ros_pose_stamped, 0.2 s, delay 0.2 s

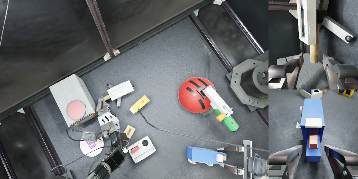R -165 -162 32, 52 67 -53, 79 -61 1, 45. L 258 129 44, 89 -12 -44, -43 5 -90, 36. Camera 131 52 753, 15 -8 -99, -51 -86 0
right_pose: {position: {x: -0.1654, y: -0.1615, z: 0.0324}, orientation: {x: -0.782, y: -0.388, z: -0.438, w: 0.213}}
right_gripper: {position: 0.0448}
left_pose: {position: {x: 0.2583, y: 0.1290, z: 0.0440}, orientation: {x: -0.561, y: 0.635, z: -0.399, w: 0.350}}
left_gripper: {position: 0.0365}

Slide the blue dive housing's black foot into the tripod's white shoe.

right_pose: {position: {x: -0.1618, y: -0.1574, z: 0.0288}, orientation: {x: -0.783, y: -0.384, z: -0.439, w: 0.214}}
right_gripper: {position: 0.0455}
left_pose: {position: {x: 0.2617, y: 0.1281, z: 0.0404}, orientation: {x: -0.566, y: 0.631, z: -0.401, w: 0.348}}
left_gripper: {position: 0.0363}
